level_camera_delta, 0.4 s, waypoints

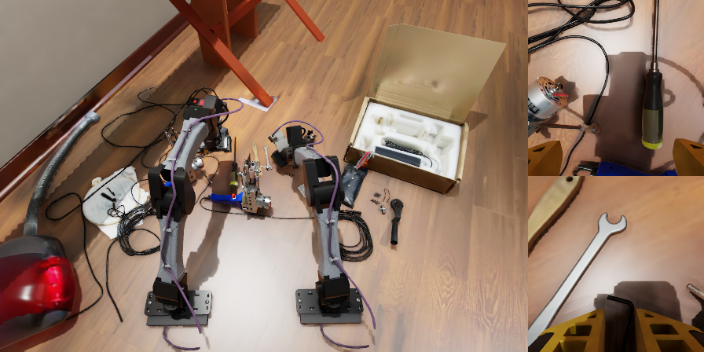R 38 968 752, -40 75 53, 79 -1 61, 15. L -191 827 672, -2 96 28, 100 1 5, 65. Camera 981, -2 83 56, 100 2 0

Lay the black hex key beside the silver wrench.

R495501500499500500494 L500500500500500500500
